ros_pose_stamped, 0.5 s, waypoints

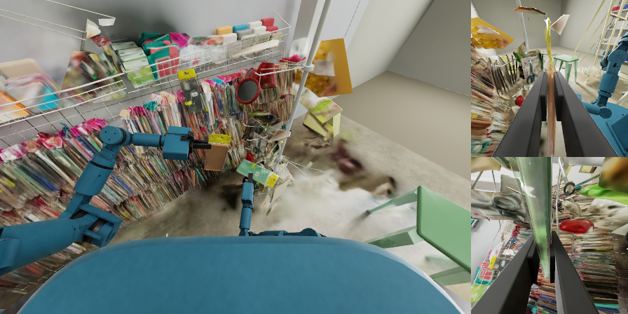R 534 -79 553, 98 -17 11, 9 -14 -99, 9. L 511 110 814, 8 -97 -21, -100 -8 0, 7. Base. Camera 63 2 1268, 65 0 -76, -1 -100 0
right_pose: {position: {x: 0.5336, y: -0.0791, z: 0.5529}, orientation: {x: -0.460, y: 0.481, z: -0.599, w: 0.446}}
right_gripper: {position: 0.0089}
left_pose: {position: {x: 0.5105, y: 0.1100, z: 0.8139}, orientation: {x: 0.571, y: -0.528, z: 0.462, w: 0.426}}
left_gripper: {position: 0.0069}
base: {forward: 0.0000, left: 0.0000, turn_left: 0.000}

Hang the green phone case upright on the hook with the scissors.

right_pose: {position: {x: 0.5005, y: -0.0545, z: 0.5753}, orientation: {x: -0.533, y: 0.414, z: -0.616, w: 0.406}}
right_gripper: {position: 0.0000}
left_pose: {position: {x: 0.5105, y: 0.1100, z: 0.8139}, orientation: {x: 0.572, y: -0.527, z: 0.461, w: 0.426}}
left_gripper: {position: 0.0000}
